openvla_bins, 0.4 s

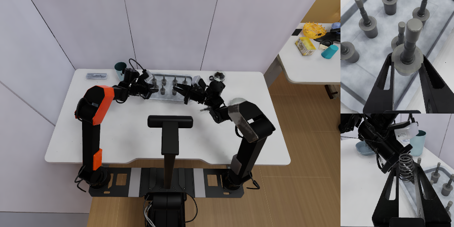R 25 -124 824, -90 -38 20, 43 -78 45, 17. L -77 -137 987, 73 -10 68, 50 75 -43, 25. Camera 873, 2 -49 -87

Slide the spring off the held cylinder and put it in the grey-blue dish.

128 129 130 129 128 128 6 114 127 161 129 123 120 37
